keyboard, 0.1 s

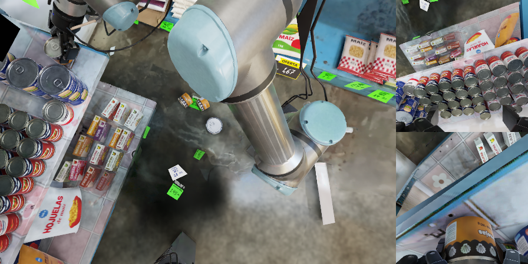R -431 725 375, -55 76 -34, 51 -2 -86, 66. L -406 423 -144, -37 88 30, -64 0 -77, 88. Camera 1340, 0 99 17, 100 0 0

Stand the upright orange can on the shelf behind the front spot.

R> x40
